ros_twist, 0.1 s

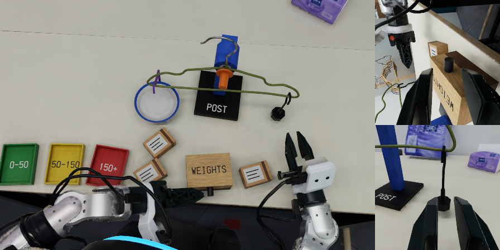R 343 -154 80, 91 42 0, 42 -91 0, 16. L 181 4 60, 36 -83 -42, -14 40 -91, 29. Camera 82 -9 712, 34 10 -94, 27 -96 0

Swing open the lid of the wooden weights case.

right_twist: {linear: {x: 0.000, y: 0.000, z: 0.000}, angular: {x: 0.00, y: 0.00, z: 0.00}}
right_gripper: {position: 0.017}
left_twist: {linear: {x: 0.031, y: -0.057, z: -0.046}, angular: {x: 0.05, y: 0.00, z: -0.07}}
left_gripper: {position: 0.030}
